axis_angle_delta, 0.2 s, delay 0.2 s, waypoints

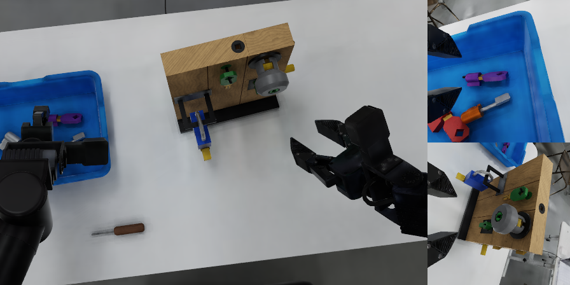R 423 -148 279, 58 38 -72, 47 -88 -8, 49. L 555 363 87, 53 16 -83, -85 15 -51, 42. Camera 233 38 1178, 22 -2 -98, -11 -99 0

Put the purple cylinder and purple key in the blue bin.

right position: 0.0 0.0 -0.1; rotation: -0.13 -0.78 0.61 0.3; gripper: 5.0
left position: -1.3 -0.3 4.1; rotation: 0.13 0.74 -0.66 0.4; gripper: 4.4
